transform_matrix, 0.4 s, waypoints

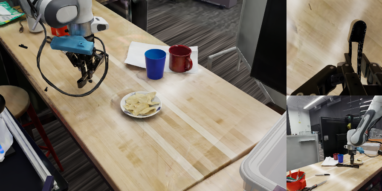R 368 21 60, 0 -1 -100, -52 85 -1, 21. Camera -95 -855 690, 51 62 -60, 77 -64 0
matrix: -0.854 -0.520 0.003 0.368 -0.520 0.854 -0.008 0.021 0.002 -0.008 -1.000 0.060; gripper: 0.021

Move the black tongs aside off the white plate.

matrix: -0.450 -0.893 0.000 0.383 -0.893 0.450 -0.002 0.054 0.001 -0.001 -1.000 0.061; gripper: 0.000
